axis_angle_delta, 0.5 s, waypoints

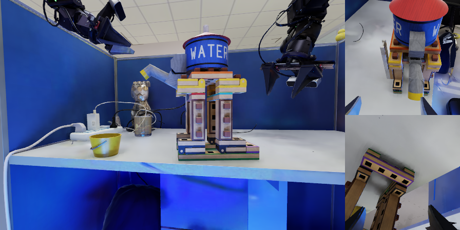R 379 -311 165, -2 40 -92, -86 -48 -19, 59. L 406 103 299, 8 -90 -42, -100 -9 0, 55. Camera -54 -23 124, 100 1 -4, 1 -100 -1

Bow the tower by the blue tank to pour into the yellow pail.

right position: 0.2 0.4 0.4; rotation: 0.85 -0.53 0.00 1.7; gripper: 6.0
left position: 0.0 0.0 0.0; gripper: 5.6
